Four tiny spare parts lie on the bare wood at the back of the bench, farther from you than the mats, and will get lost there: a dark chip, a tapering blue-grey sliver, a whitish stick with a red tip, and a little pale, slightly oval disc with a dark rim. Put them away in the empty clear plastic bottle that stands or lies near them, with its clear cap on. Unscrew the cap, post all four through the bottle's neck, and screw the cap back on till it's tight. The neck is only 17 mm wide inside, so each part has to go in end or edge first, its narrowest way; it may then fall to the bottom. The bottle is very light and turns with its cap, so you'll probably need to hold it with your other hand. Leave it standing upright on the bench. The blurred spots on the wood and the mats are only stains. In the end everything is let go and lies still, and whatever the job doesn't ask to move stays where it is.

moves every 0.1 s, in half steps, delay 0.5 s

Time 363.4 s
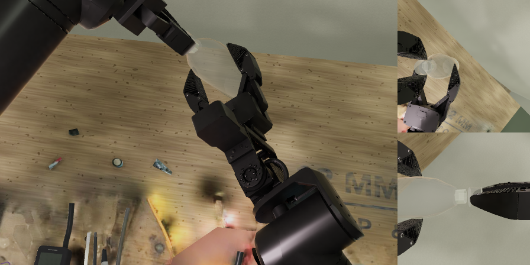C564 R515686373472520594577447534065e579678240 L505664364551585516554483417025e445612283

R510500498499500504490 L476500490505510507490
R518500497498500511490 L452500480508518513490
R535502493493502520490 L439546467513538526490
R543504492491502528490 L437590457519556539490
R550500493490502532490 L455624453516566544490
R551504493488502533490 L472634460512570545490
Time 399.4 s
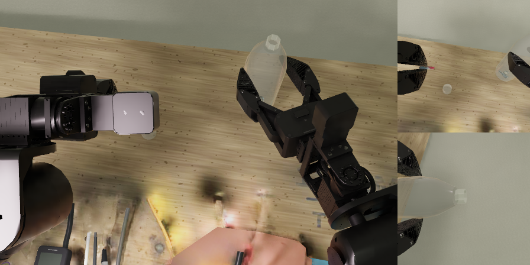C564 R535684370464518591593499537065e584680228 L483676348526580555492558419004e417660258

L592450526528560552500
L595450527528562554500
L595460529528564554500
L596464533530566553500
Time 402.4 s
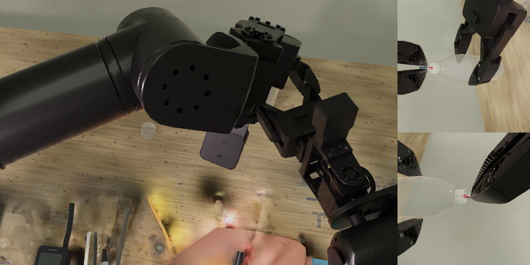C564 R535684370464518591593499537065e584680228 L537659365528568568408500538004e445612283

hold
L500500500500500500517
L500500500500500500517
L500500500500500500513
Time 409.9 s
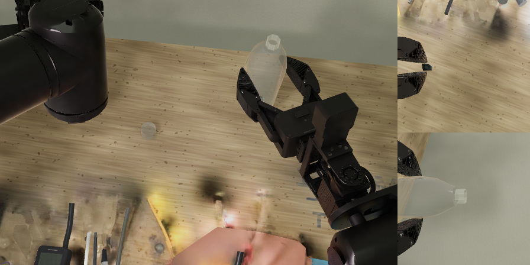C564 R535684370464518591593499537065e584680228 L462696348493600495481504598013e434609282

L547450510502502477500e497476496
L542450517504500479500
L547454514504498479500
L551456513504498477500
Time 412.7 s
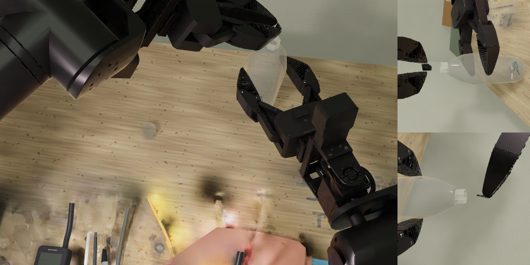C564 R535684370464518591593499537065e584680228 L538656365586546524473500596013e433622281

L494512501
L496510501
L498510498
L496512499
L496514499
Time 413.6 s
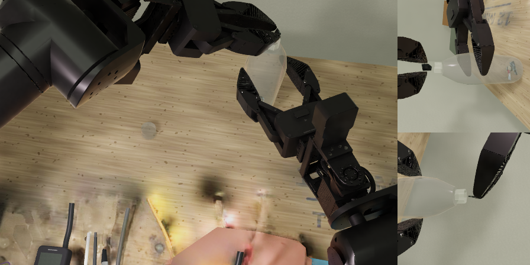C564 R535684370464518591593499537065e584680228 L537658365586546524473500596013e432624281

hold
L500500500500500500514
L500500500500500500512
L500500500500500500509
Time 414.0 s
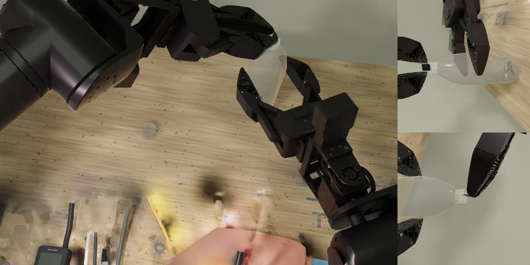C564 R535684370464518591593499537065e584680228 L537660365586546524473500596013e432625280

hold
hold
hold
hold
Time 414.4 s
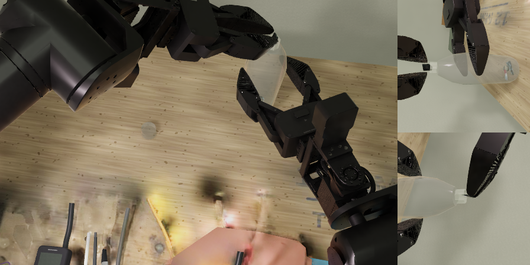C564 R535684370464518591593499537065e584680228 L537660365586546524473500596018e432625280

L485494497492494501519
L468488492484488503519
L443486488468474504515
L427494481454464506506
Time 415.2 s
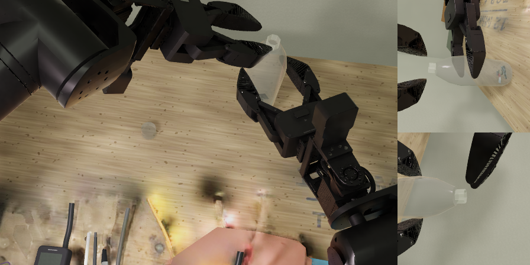C564 R535684370464518591593499537065e584680228 L532660363583550526466509593040e429624280

L444554484449450511500
L448558483449448511500
L450568483450446515500
L452574480451444519500e505534493
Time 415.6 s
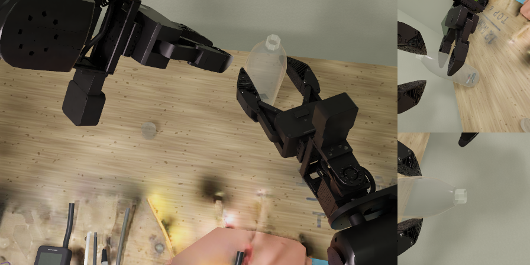C564 R535684370464518591593499537065e584680228 L515666358568568528434540564043e426622279

L458578479453444523500e502534491
L456580480458446528500
L468578481465446529500
L476576482469446530500
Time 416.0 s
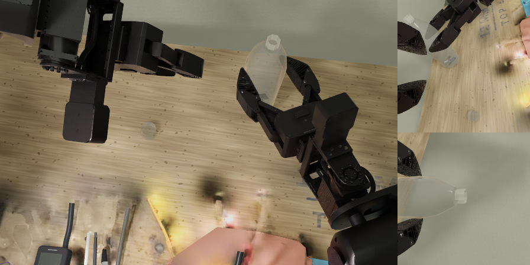C564 R535684370464518591593499537065e584680228 L505675356552582524415547525043e429627279

L487570484475454529500
L492564489481460528500
L497544494488472521500
L501528496492484514500e530482507
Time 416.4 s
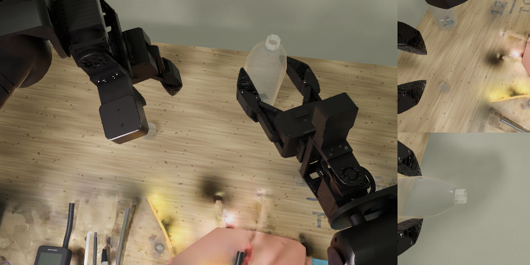C564 R535684370464518591593499537065e584680228 L493693353524596512410527466043e432634278

L500512500497492507500e509482506
L494502503
hold
hold
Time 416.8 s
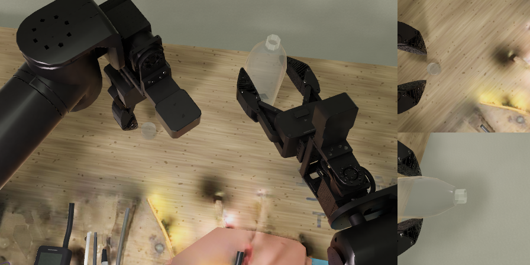C564 R535684370464518591593499537065e584680228 L490704351505600502420505440043e440637278

hold
L500510502
L500520502
L500522498
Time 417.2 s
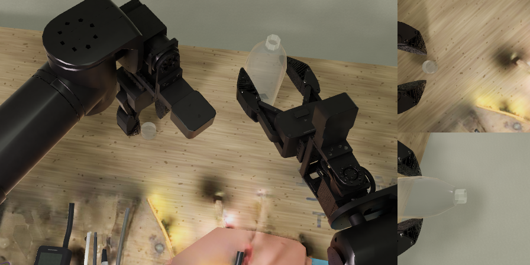C564 R535684370464518591593499537065e584680228 L490707350500600500423500436043e444635279

L502520498
L500518500
L500510500
L500510500e498490502
L502514500e501490504
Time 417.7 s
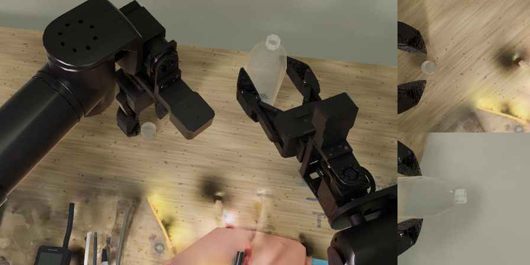C564 R535684370464518591593499537065e584680228 L490710350500600500424500435043e444636279

L492514503
L496508501
L502502500500502500466
L502500500500502500466
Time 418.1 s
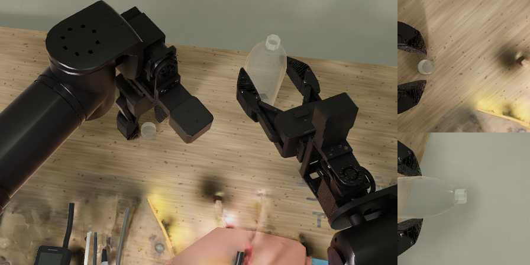C564 R535684370464518591593499537065e584680228 L491712350501600500424500435043e445636279

L502500500500500500475
L502500500500500500485
L502500500500500500485
L502498500500500500485
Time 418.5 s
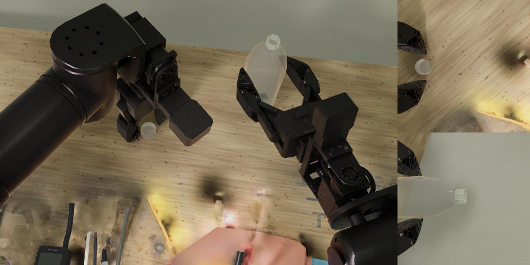C564 R535684370464518591593499537065e584680228 L490714350500600500423500436035e445635279

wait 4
R492500499501500496490 L500478500502496498490
R482500499504500491490 L500456500503492495490
R465498496510498480490 L500422500505474485490
R454496494515498471490 L502398500508456476490
R446498494517496468490 L500388500507446470490
R446496494518496466490 L504390497506442466490e430490486
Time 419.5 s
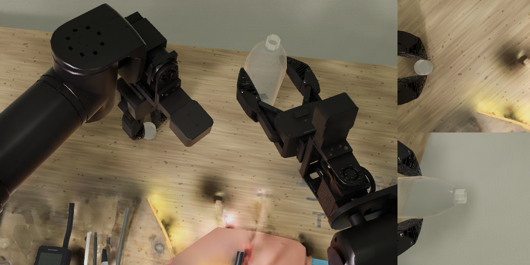C564 R535684370464518592593498537065e584680228 L490713350500600500424500435025e443635279

R450500495518498466490 L504390499503440463490e445484490
R448502495516498467490 L502386502501442463490
R452504495513498469490 L518388509497442460490
R458500495511500472490 L531392513494442458490
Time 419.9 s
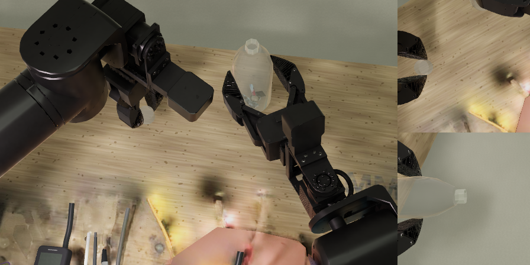C564 R527684369467516593590477536065e584680230 L490694350513599506448512415025e431635277

R473500499509500480490 L553432521493450461490
R479498498506498489490 L571466530491458463490e557506514
R492500499 L557498520489472476490e548510507
L533504514493484485490
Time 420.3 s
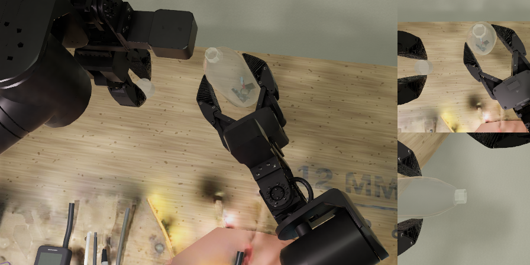C564 R518684368470512594581452533065e584679233 L491672351535592516496519402025e424634276

L514506508499492492490
L504504501
hold
hold
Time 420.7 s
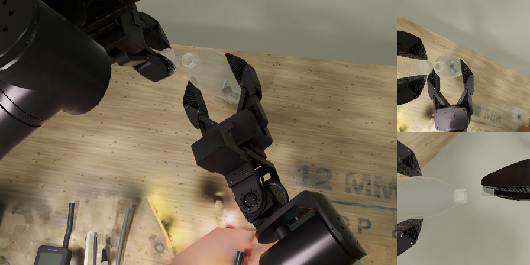C564 R514684368470511595576443531065e583679235 L501663355549584524528511405025e430634278

hold
L503510504502504502490
L507520505507510503490
L507524505509514504490
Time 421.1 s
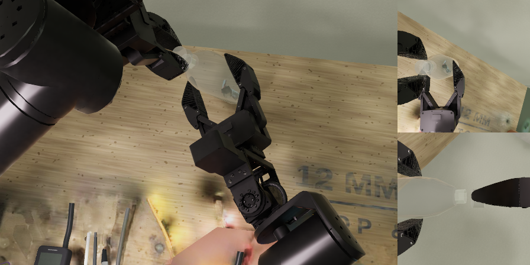C564 R514684368470511595576442530065e583679235 L504664356552582525533508406025e434636278

L507522505509514504490
L507516503509514506490
R496498499 L507514503509516506490
L504510501511518506490
L504508501511520506490
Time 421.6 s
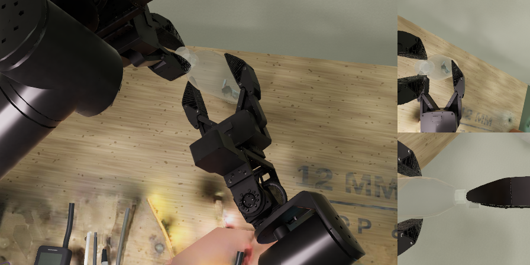C564 R514685368471511595576442530065e583679235 L505666357552581526527513405025e433637277

L502506500514524508490e473490499
R496498499 L500506500518530509490e469488498
R496498499 L500504500527544515490
R496498499 L500504500536556518490
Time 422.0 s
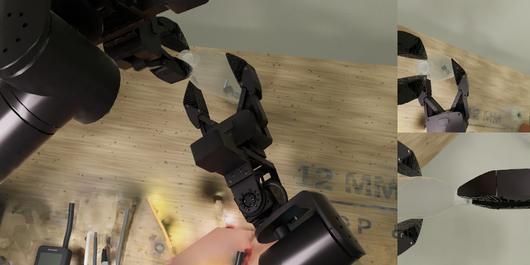C564 R514684368471511595576442530065e583679235 L506669358552582526515521403025e431638276

L498500498540564521490
L496498499543568523490
L496498499543570523490
L496498499543570523490
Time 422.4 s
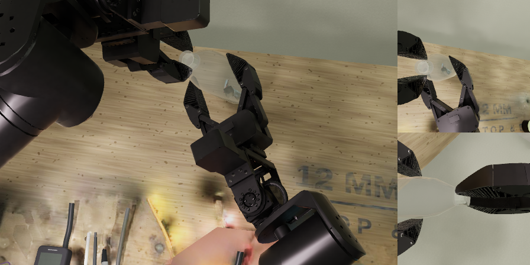C564 R515684368471511595576442530065e583679235 L507669358552582526491535407025e426637276

L498498500543568523490
L500498500540566521490
R504502501 L502498500536560520490
L500498500534554518490
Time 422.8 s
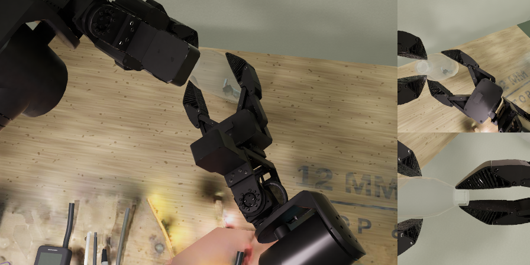C564 R514684368471511595576442530065e583679235 L506669358552581526443555439025e421633276

L502498500532552517490
L500500500500500500490
L500500500500500500490
R500504500 L499506496507514503490
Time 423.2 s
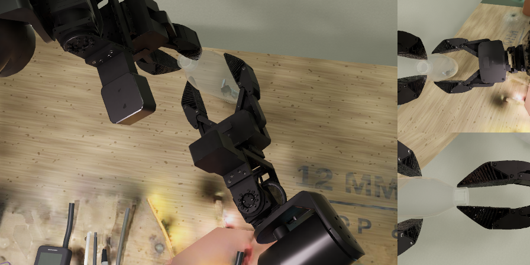C564 R514684368470511595576442530065e583679235 L506669358552582525417555492025e424625278

L500498498503506504490
hold
hold
hold
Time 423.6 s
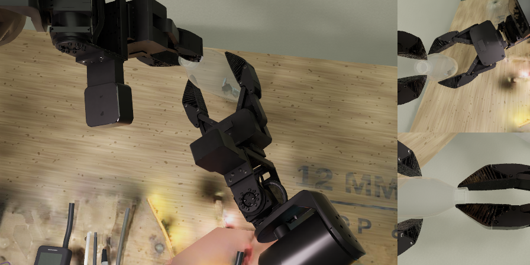C564 R514684368471511595576442530065e583679236 L507669358553581526415551512025e427620280

L500500498500502500520
L500500498500502500520
L500500500500500500516
L498502500500500500506
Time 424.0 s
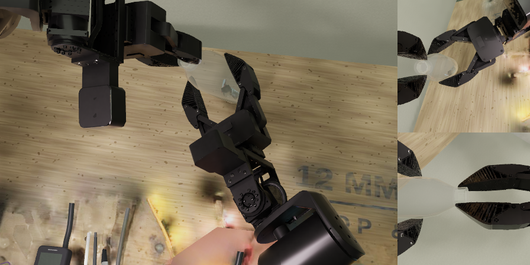C564 R514684368471511595576442530065e583679235 L506669358552582526414550515025e428619280

hold
hold
hold
hold
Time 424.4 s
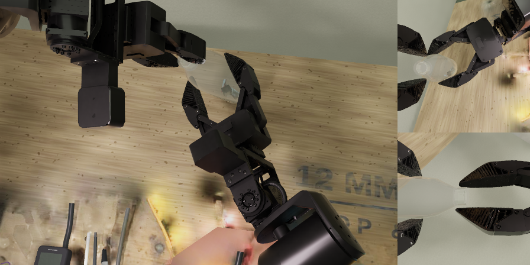C564 R514684368471511595576442530065e583679236 L507669358552581525415550516040e428619280

L492492499
L487482496
R516502497496500511490 L477468494
R529502493491500520490 L470458491
R555508488483502538490 L463456497
R567510486475500553490 L462458501
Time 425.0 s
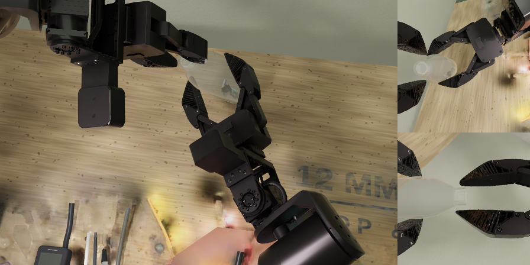C564 R514684368471511595576442530065e583679235 L506669358552581525415550516043e427619280

R569516489473502554490 L461470507
R561518491475504549490 L462480513
R535514493484504533490 L472490513
R520512498491504520490 L482494512
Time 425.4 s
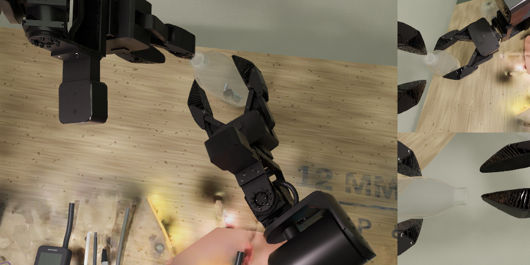C564 R518685366468513594584458535065e584680232 L500662356552582525415550516043e424617279

R504510497494500511490 L495498505
R504510499
R502504500
hold
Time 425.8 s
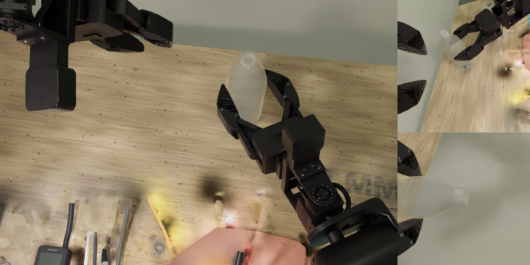C564 R529688365464517592592492538065e585681225 L494658358553581525415550516043e422614279

hold
hold
hold
hold
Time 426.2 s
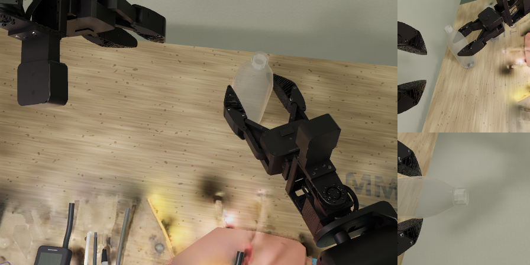C564 R530690365463518591593500537065e583682224 L492658359552581525415550515043e422613279

hold
R500502498500500500529
R500502498500500500529
R500502500500500500523
R498498500502500500510
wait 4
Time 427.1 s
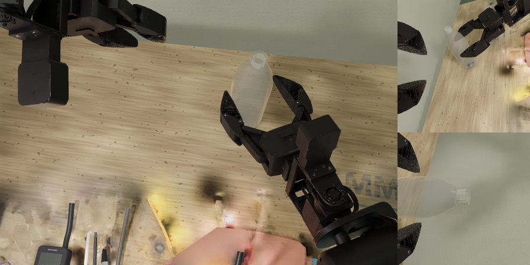C564 R530690364463518591593500537087e583682223 L492658359552581525415550516043e422613279

R504492487
R510484476
R521472458
R526462444
R526464442
R523468449
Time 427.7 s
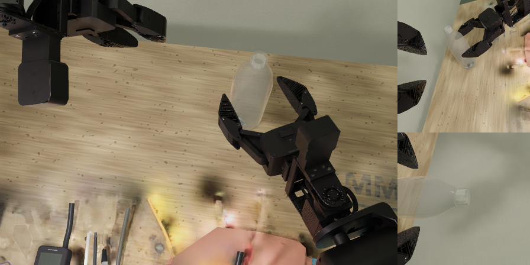C564 R530690364463518591593500538093e584682222 L492658359552581525415550516043e422613279

R516480467
R510486480
R506492489
R503494495
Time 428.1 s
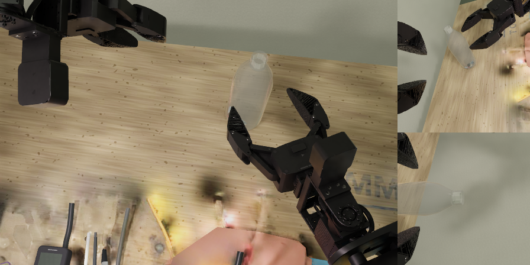C564 R534685355463518591593500537093e588681216 L492658359552581525415550516043e422613279

hold
hold
hold
hold
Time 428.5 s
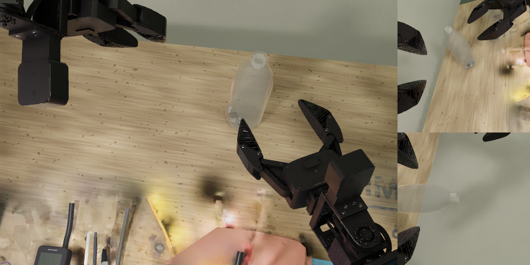C564 R536681349463518591593500537093e591680210 L492658359552581525415550516043e422613279

hold
hold
hold
hold
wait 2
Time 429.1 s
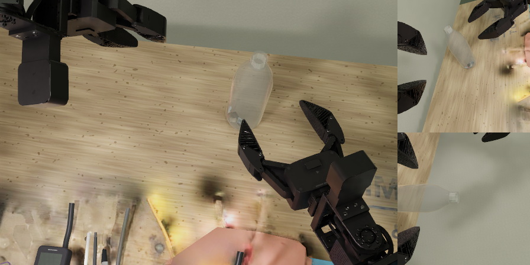C564 R537681348463518591593500537093e591680209 L492658359552581525415550516043e422613279

hold
hold
hold
hold
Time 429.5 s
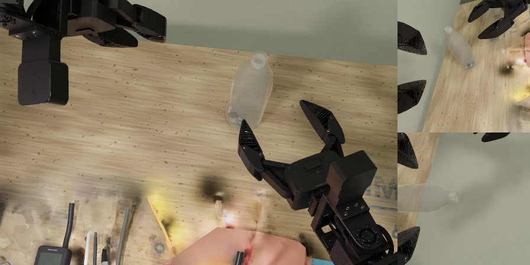C564 R537681348463518591593500537093e591680209 L492658359552581525415550516043e422613279

hold
hold
hold
hold
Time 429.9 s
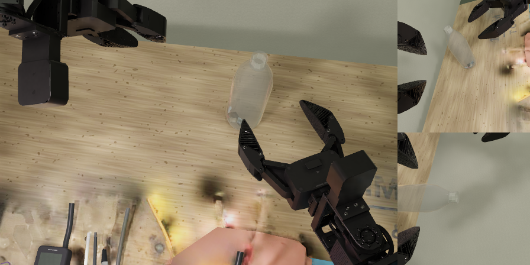C564 R537681348463518591593500537093e591680209 L492658359552581525415550516043e422613279

done
